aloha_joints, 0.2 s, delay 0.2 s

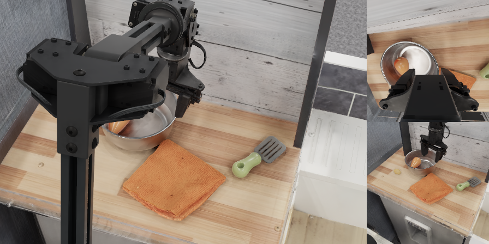R joints 4 21 7 7 62 6, 358 45 74, -1 12 -99, -10 -99 -12, 44. Camera -170 -163 684, 62 21 -76, 32 -95 0
[0.073, 0.371, 0.116, 0.128, 1.081, 0.097, 0.86]

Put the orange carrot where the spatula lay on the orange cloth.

[0.147, 0.393, 0.063, 0.152, 1.101, 0.072, 0.87]
